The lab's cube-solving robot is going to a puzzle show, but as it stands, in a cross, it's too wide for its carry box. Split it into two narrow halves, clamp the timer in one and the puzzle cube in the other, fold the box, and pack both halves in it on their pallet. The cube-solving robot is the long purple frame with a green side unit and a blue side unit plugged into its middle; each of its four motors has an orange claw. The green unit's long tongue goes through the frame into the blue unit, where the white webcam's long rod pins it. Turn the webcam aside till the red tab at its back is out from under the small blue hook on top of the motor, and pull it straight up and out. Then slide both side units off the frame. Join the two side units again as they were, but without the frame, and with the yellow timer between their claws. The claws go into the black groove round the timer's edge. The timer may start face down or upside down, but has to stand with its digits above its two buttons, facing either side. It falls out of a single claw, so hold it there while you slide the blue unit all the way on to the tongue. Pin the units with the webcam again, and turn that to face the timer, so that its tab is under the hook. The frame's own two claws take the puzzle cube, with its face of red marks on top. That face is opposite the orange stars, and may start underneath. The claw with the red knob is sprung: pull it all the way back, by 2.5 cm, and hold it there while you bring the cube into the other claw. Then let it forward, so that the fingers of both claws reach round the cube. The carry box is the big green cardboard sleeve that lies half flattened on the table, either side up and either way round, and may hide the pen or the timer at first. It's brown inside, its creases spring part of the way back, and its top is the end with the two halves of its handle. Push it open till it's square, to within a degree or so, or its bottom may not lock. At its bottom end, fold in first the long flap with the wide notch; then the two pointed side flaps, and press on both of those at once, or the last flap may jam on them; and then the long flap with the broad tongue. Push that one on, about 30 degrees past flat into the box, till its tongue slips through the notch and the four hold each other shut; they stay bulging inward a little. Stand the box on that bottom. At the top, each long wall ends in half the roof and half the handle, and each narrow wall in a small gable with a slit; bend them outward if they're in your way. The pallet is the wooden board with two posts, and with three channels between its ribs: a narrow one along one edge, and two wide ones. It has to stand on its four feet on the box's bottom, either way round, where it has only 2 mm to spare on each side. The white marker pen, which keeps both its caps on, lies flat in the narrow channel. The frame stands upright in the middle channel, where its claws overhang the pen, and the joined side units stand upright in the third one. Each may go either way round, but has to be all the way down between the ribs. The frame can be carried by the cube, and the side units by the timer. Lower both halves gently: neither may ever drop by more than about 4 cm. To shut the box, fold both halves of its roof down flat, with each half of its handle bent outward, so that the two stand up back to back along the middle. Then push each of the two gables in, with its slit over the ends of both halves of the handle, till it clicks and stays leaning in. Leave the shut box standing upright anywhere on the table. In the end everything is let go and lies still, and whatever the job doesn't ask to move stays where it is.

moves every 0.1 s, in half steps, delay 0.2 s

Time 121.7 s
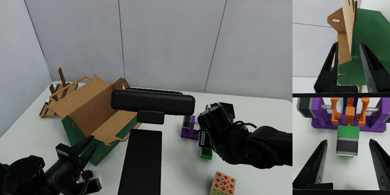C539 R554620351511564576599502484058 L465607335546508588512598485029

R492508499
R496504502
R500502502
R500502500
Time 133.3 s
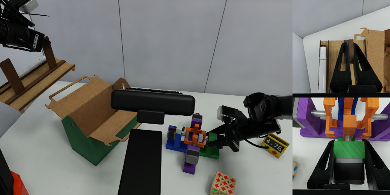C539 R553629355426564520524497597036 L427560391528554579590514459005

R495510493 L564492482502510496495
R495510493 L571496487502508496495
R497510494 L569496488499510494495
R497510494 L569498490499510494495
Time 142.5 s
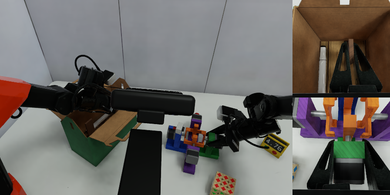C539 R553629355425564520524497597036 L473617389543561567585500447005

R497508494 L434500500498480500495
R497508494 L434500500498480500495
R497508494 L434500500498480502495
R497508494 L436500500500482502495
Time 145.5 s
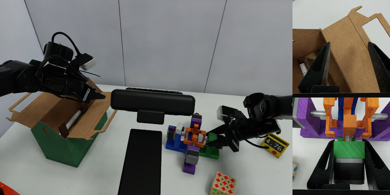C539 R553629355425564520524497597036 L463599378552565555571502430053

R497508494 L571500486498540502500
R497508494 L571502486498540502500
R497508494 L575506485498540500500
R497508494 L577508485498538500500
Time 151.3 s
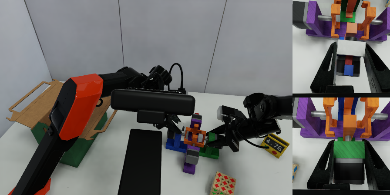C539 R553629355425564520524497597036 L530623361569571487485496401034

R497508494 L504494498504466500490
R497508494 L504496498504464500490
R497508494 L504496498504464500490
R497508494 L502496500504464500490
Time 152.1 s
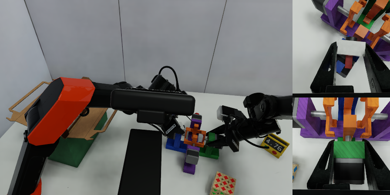C539 R553629355425564520524497597036 L530623361565572523535498406034

R497508494 L502472500502494500490
R497508494 L502464500
R499508494 L504456502
R502508496 L493462507503498496490
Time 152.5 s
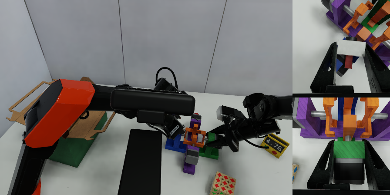C539 R553629354425563519523498597036 L530622361561573530546498411034

R502508496 L481474508503498496490
R515508492 L473482509
R527508489 L467482512
R525508491494502499490 L477484513
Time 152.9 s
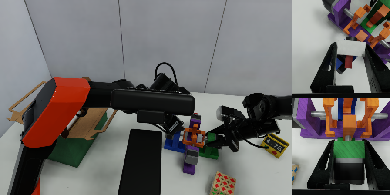C539 R553629354425563519522497597036 L528618361561573530546498411034

R529508492494504497490 L488484514
R530508494496504497490 L495486511
R532508494496504497490 L497486510
R522508497498504496490 L497488506
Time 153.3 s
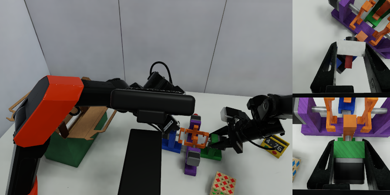C539 R556629353424562518521498598036 L525618361561573530545498411034

R520508498497502494490 L498488504
R524508497 L498488504
R528508497498504496490 L500488504
R526508497498504496490 L500488504
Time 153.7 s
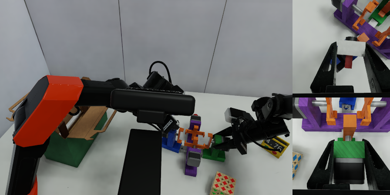C539 R558629352424562517521499598036 L525618362561573530546498411034

R524508499497504494490 L500488504
R518508502497502494490 L498488504
R514508502 L498488504
R512508503 L498490504
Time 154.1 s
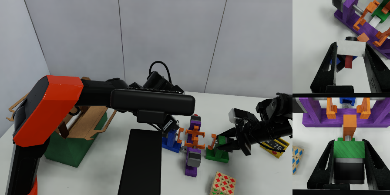C539 R561629351424562517522499598036 L525618362561573530546498411034

R512508503 L500488502
R512508503 L500488504
R510508503 L500490502
R510508503 L498490502
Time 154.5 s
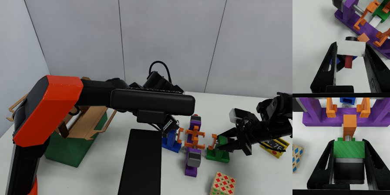C539 R561629351424563517521499598036 L525618362561573530546498411034

R508506501 L498490502
R508506501 L500490502
R508506501 L500490502
R508506501 L500490502
R508506501 L498490502
R508508501 L498490502
R508508501 L500490502
R508506501 L500490502
R513506525 L500490502
R520506546 L500490502
R522508566 L500490502
R523508576507504495490 L500490502
R525508578507508495490 L498492502
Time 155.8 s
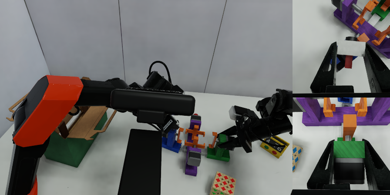C539 R562629354424563515522503598036 L525618362561573531546498411034

R525508576505512495490 L500492502
R525506576506518497490 L500492502
R527506573507520495490 L500492502
R529506573507522495490 L500492502
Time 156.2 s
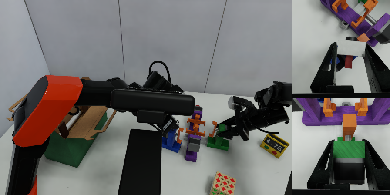C539 R565629366425563520528503596036 L525618362561573531546499411034

R533506571505522495490 L500492502
R535506570505522495490 L500494502
R536506568505524495490 L500492502
R547506537505514495490 L500492502
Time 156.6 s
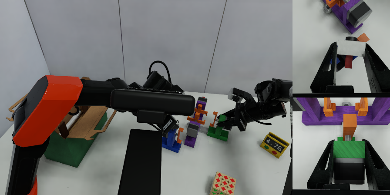C539 R569629378429564530541503591036 L525618362561573531546499411034

R500500500500500500490 L500492502
R500500500500500500490 L500492502
R493498495 L500492502
R496498497 L500494502
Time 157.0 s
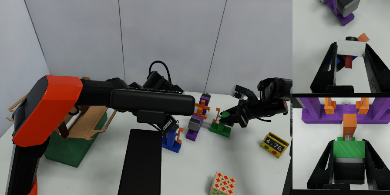C539 R573630381431564534545500589036 L525618362561573531546499411034

R496498497 L500494502
R511498489 L500492502
R524498481 L500492502
R535498476 L500492502
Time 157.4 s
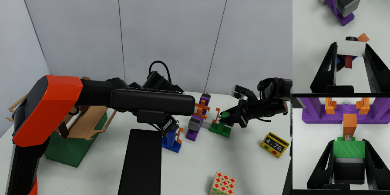C539 R572630381431564534545500589036 L525618362561573531546499411034

R539500475 L500492502
R540500477500502502490 L500492502
R540500477 L500494502
R540500477 L500494502
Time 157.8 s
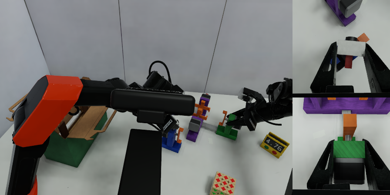C539 R579630377431564534544500590036 L525618362561573531546499411034

R540500479 L500494502
R516500462 L500494502
R493500442 L500494502
R478500434 L500494502
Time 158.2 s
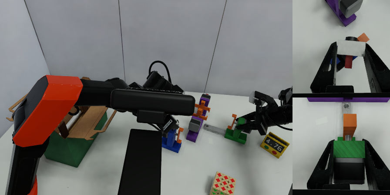C539 R585630373431563534544499590036 L524618362561573531546499411034

R471500427496498500490 L500496502
R471498425
R471500429
R500500500
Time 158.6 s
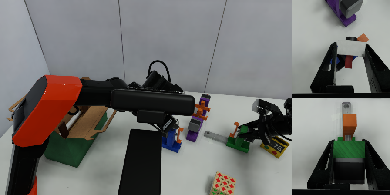C539 R583630363431563535544499590036 L524617362561573531546499411034

R500500500500500500490
R504500518506500501490
R503498512
R503498512
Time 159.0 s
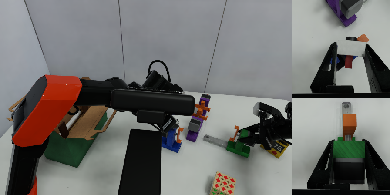C539 R582630359430563534544501590036 L524617362561573531547499411034

R503498510
R503498508
R501498508
R501498506
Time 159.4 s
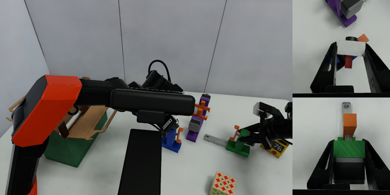C539 R582630359430563534544501590036 L524617362561572531547499412034

R490492487506500499490
R480488466508500497490
R463488446506500499490
R454490433
R465492456
R463492456
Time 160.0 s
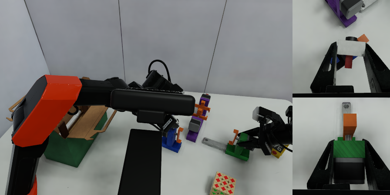C539 R579630353431563536545498589036 L524617362562572531547499412034

R458490455
R463492460
R463494474
R461492491
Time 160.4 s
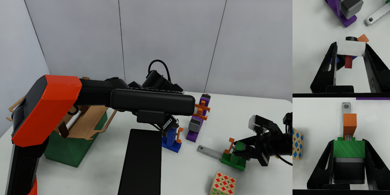C539 R572630345431563535545499589036 L524617362562572531547499412034

R457496497
R464496504506498499490
R471494510
R479496507
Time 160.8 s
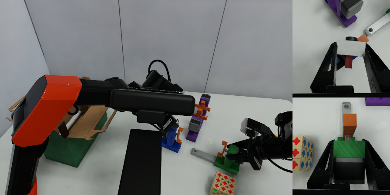C539 R567630343431563536545499589036 L524617362562572531547499412034

R480496504
R480498504504498503490
R480498504
R480500504
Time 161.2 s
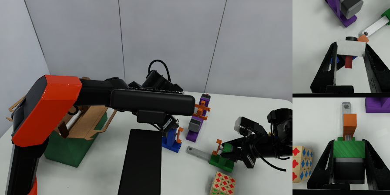C539 R563630345432563537546498589036 L524617362562572531547499412034

R480500504
R486500502
R492500497
R494500497
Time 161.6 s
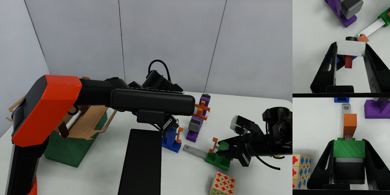C539 R560630346431561538546497589036 L524617362562572531547499412034

R494500497
R496500497
R496500497
R496500497
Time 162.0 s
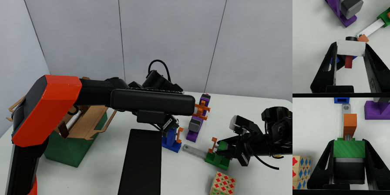C539 R560630346431561538546497589036 L524617362562572531547499412034

R496500497
R496500497
R496500497
R496500497
R496500497
R496500497
R496500497
R496498498500498502490
R494498501502496504490
R494496501502496504490
R495494505502496504490
R494496503502496504490
R494496503502496504490
R492496501
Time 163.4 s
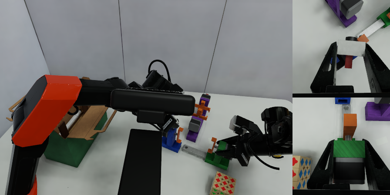C539 R559630346430561537544496590036 L524617362562572531547499412034

R492496501502496502490
R492498499
R494500501
R496500500
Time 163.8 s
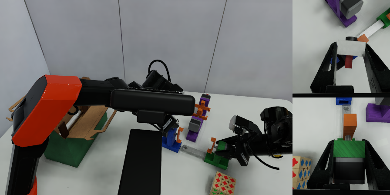C539 R559630346429560537543496590036 L524617362562572531547499412034

R496500500
R496500500
R496500500
R496500500
R496500500
R496500500
R496500500
R496500500
R496500500
R496500500
R496500500
R496500500
R494500501500494502490
R494500501500490502490
R490500503500492502490
R489500505
R487500506
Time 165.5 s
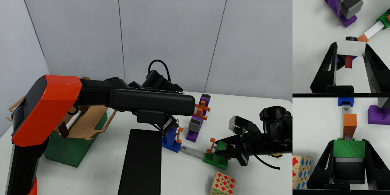C539 R558629346428560534540496592036 L524617362562572531547499412034

R489500505
R485500506
R481500508
R481500508
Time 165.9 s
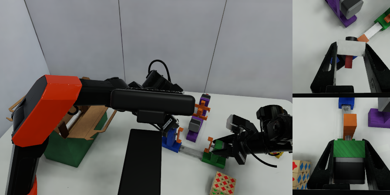C539 R557630347427560534539496592036 L524617362562572531547499412034

R483500506
R486500504
R486500504
R485500506
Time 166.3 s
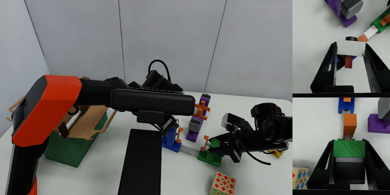C539 R554629349427560534539496592036 L524617362562572531547499412034

R487500506
R490500503
R496500500
hold
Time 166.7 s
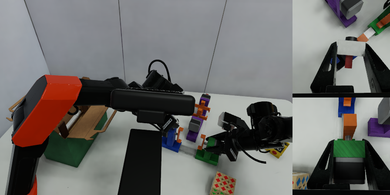C539 R552629350427559534539496592036 L524617362562572531547499412034

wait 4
R502500498
hold
R504500498
R504500498
hold
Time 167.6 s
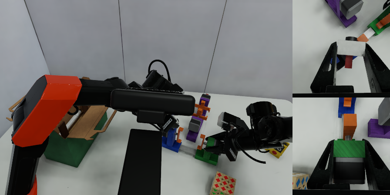C539 R551629350427559533538495592036 L524617362562572531547499412034

hold
hold
R502500498498502500523
R502500498498502500523
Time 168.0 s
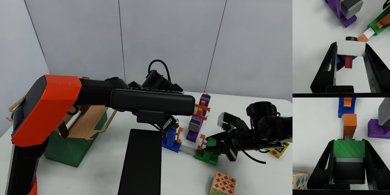C539 R551629350427559533538495592036 L524617362562572531546499411034

R502500498498500500520
R500492504
R501490506
R499486508506502501500
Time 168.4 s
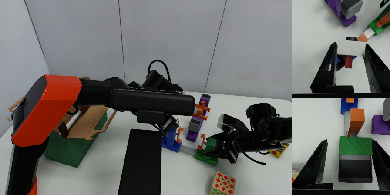C539 R552631348427561531538498592058 L524617362562572531546499411034

R499486508506502501500
R516450500506500501500
R533412490
R546394495508504503500
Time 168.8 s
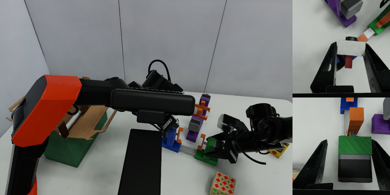C539 R552631348427561531538499592058 L524617362562572531546499411034

R546398497510506501500
R555438502506510499500
R563466509506516497500
R572490512504520498500
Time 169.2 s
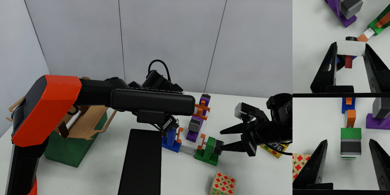C539 R561617345428562531539499592058 L524617362562572531546499411034

R576502513502522498500
R574506511500520498500
R574506511500520496500
R576506513502522496500
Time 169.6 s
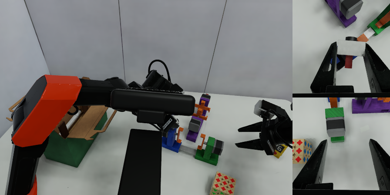C539 R574616346433563539550499587058 L524617362562572531546499411034

R574506513502520496500
R574508511502520496495
R576508513502520496495
R574506511502520496500
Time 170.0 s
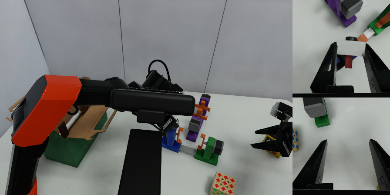C539 R588619347440565546561500580057 L524617362562572531546499411034

R576506513500520496500
R576508511499520494500
R572506512501518494500
R548500510503512496500
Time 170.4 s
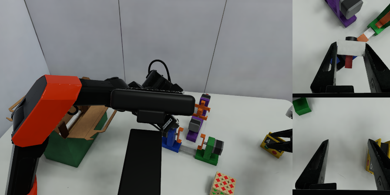C539 R601622348447567552570501571054 L524617362562572531546499411034

R539498509503510496500
R539498509503510496500
R541498509503512496500
R533498508503510496500
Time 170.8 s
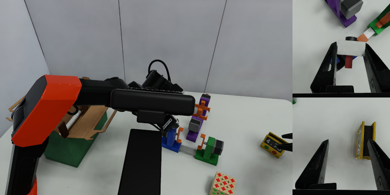C539 R610624349452569555576501566054 L524617362562572531546499411034

R527494507503506496500
R523494507503506496500
R523494507503506496500
R521494508503506496500
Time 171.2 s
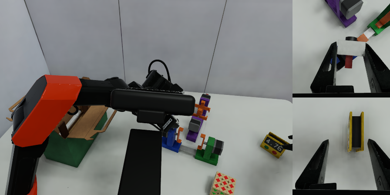C539 R615626349456569557579500561054 L524617362562572531547499411034

R523492507503504496500
R521492508503504496500
R515492506503504496500
R507490505
